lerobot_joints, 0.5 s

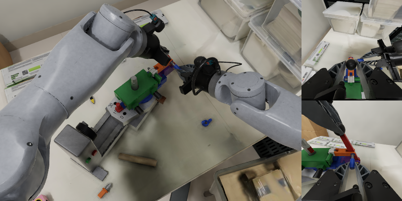R joints -105 -35 84 -114 55 24 -10, 475 -267 144, 85 21 -49, 24 -97 0, 12. L joints 2 -92 9 -52 -74 37 -28, 514 -224 210, 16 -63 -76, -97 -25 0, 27. Camera 117 23 809, 41 -21 -89, -47 -89 0
{"right_j1.pos": -104.7, "right_j2.pos": -34.7, "right_j3.pos": 84.3, "right_j4.pos": -114.2, "right_j5.pos": 55.4, "right_j6.pos": 24.3, "right_j7.pos": -10.0, "right_grip.pos": 15, "left_j1.pos": 1.9, "left_j2.pos": -92.3, "left_j3.pos": 9.5, "left_j4.pos": -52.0, "left_j5.pos": -73.7, "left_j6.pos": 37.3, "left_j7.pos": -27.7, "left_grip.pos": 33}

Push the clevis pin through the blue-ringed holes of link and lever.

{"right_j1.pos": -103.0, "right_j2.pos": -35.1, "right_j3.pos": 83.4, "right_j4.pos": -113.2, "right_j5.pos": 55.3, "right_j6.pos": 24.6, "right_j7.pos": -9.7, "right_grip.pos": 0, "left_j1.pos": 1.9, "left_j2.pos": -92.3, "left_j3.pos": 9.4, "left_j4.pos": -52.2, "left_j5.pos": -73.7, "left_j6.pos": 37.2, "left_j7.pos": -27.4, "left_grip.pos": 0}
